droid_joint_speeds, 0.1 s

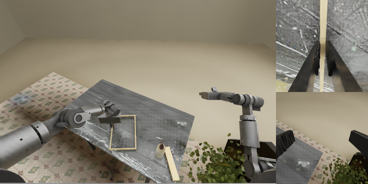R joints 113 -68 -69 -90 11 70 -9, 718 -512 320, 75 -1 -67, 0 -100 1, 96. L joints 25 100 -109 16 35 56 -43, 613 212 31, 0 0 -100, 4 -100 0, 9. Torso joints 268. Base. Camera 61 0 1026, 69 0 -72, 0 -100 0

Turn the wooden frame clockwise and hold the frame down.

[0.04, 0.01, 0.00, -0.06, -0.01, 0.10, 0.00, 0.00, -0.01, 0.05, -0.01, -0.02, 0.02, 0.04, 0.01, 0.97, -0.021, 0.000, 0.000, 0.00]
